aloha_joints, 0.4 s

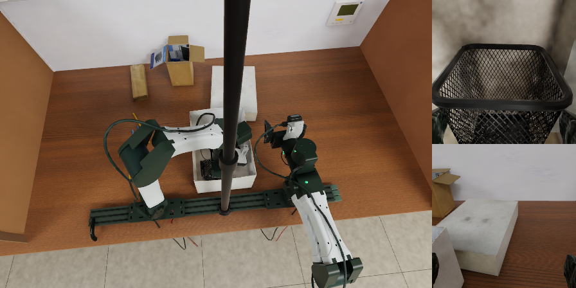R joints 6 0 0 -5 0 4, 240 -217 188, 99 12 -8, 12 -99 -5, 93. L joints -62 98 62 -57 -2 27, 138 8 70, 0 7 -100, -100 -3 0, 85. Camera -190 34 890, 46 -3 -89, -9 -100 -2
[-1.074, 1.718, 1.077, -0.996, -0.028, 0.479, 0.92, 0.112, 0.005, -0.002, -0.086, -0.007, 0.061, 1.00]

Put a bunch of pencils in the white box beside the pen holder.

[-1.067, 1.679, 1.190, -1.163, -0.029, 0.485, 0.92, 0.112, 0.005, -0.002, -0.086, -0.007, 0.061, 1.00]
